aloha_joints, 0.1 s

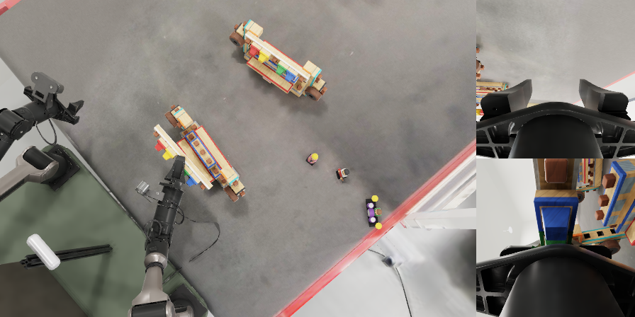R joints 57 95 -36 28 -56 -95, 307 10 215, 87 50 -2, -11 14 -98, 31. L joints 14 45 -42 2 57 -2, 195 355 214, 59 17 -79, -27 96 0, 72. Camera 304 -226 1498, 10 10 -99, 74 -68 0
[0.242, 0.789, -0.740, 0.034, 0.989, -0.038, 0.84, 0.993, 1.664, -0.622, 0.496, -0.979, -1.655, 0.36]

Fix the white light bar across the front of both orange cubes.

[0.242, 0.789, -0.740, 0.034, 0.989, -0.038, 0.85, 1.016, 1.720, -0.593, 0.528, -1.056, -1.708, 0.20]
